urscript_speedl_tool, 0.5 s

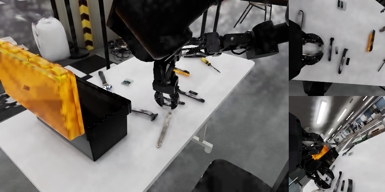R 130 330 811, -100 9 -2, 8 78 -62, 14. L 91 524 700, 13 94 31, 92 0 -40, 38. Camera 544, 0 57 82, 100 0 0

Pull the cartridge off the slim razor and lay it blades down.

speedl(in_tool([0.000, 0.000, 0.000, 0.00, 0.00, 0.00]), a=5) # right
rq_move(255) # right
speedl(in_tool([0.000, -0.003, 0.001, 0.00, 0.00, 0.00]), a=5) # left
rq_move(124) # left
